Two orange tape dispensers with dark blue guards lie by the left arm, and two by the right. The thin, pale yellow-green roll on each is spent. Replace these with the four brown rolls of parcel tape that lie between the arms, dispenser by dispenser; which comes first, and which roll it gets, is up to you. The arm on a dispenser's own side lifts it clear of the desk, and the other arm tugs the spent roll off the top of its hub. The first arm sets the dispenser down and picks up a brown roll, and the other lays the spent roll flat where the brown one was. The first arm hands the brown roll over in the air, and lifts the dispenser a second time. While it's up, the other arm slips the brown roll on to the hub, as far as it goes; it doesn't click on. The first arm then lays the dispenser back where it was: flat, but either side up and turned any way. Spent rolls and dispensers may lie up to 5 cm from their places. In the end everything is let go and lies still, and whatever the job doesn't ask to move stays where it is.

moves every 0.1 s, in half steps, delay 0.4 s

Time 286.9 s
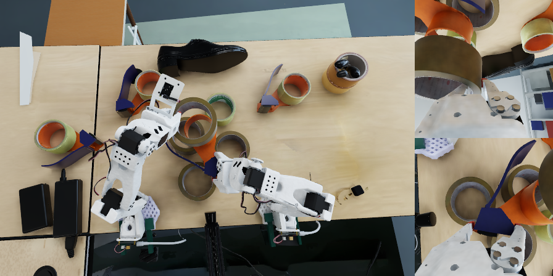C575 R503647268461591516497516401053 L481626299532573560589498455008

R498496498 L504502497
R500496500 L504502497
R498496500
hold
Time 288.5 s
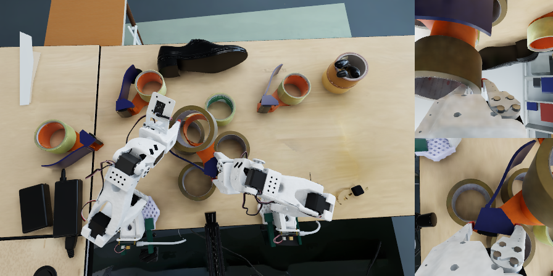C575 R503646267459590516498517401053 L481631296540558571589492456008

L511510511498502502492
L509512509495504507492
L507512507490504513492
L505514509484504516492
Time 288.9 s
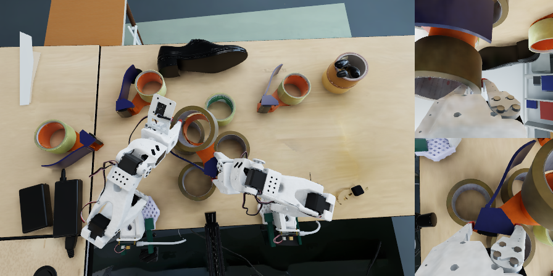C575 R503646267459590516498517401053 L482633297541557572589492456008

L505512507484504516492
L503512506486506514492
L503508506493504509492
L503510504495502505492
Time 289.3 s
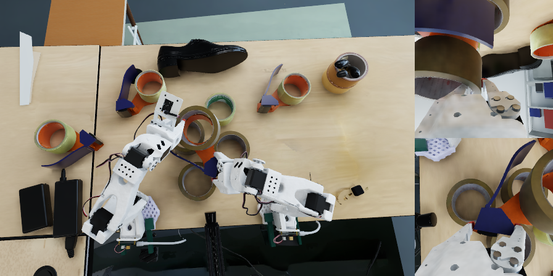C575 R503646267459590516498517401053 L483636299539564567589494454008

L502512504497502506492
L502510504
L502508502
L500506500
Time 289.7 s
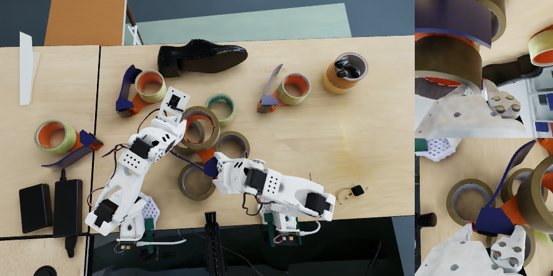C575 R503646267459590516498517401053 L484639300535572560588497453008

L500504500
L500506500
L500506500
L500506500
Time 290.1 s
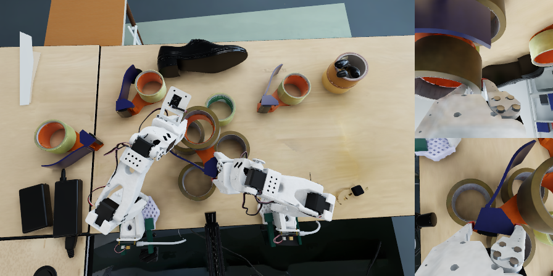C575 R503646267459590516498516401053 L484639300535572560588498452008

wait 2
L500510496494500503514
L503516494489500505510
L503514494492500503507
L498510498
R498496500 L498490498500500500500
R498496500 L498478498
R498496500 L492456487
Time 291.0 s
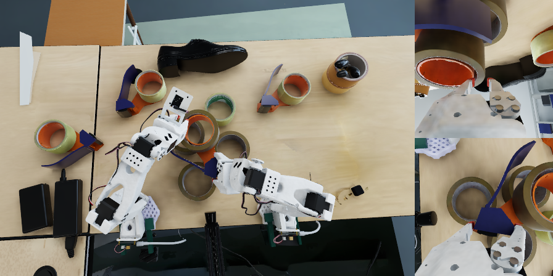C575 R503647267461591515498516401053 L485640300535573559587498451018

L485444476
L488454482502500498500
R498492514501510506490 L484464486504498498500
R501484528503520510490 L476468485502496502500
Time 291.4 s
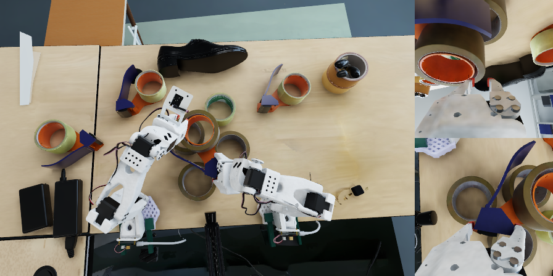C575 R503647267462591515498516401053 L484637299534574558587498451018

R508488537501528506490 L478470485
R515496542498534502490 L483478488502496500500
R521500545496538500490 L487484494
R524502547496540498490 L486488496
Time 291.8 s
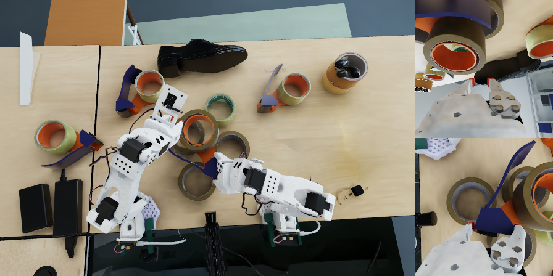C575 R503646268460590516496516401053 L482629295534574558587498451018

R528502548496540498490 L488494499500496500500
R531504546494542499490 L490500501
R535504545494542499490 L489502505500496502500
R539504543494542497490 L489506505
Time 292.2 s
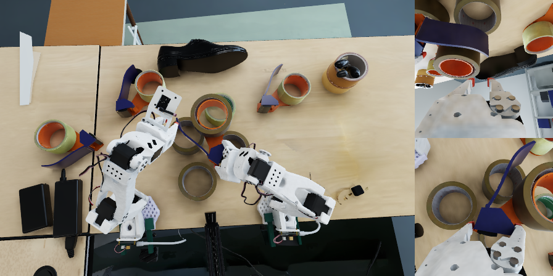C575 R506645277461589526472516405053 L480624293535572560587499450018

R541502541494542499490 L491508505498496502500
R544504540494542499490 L491508505498496504500
R546504538494540499490 L491512505496496503500
R548502536496540500490 L489514505496496503500
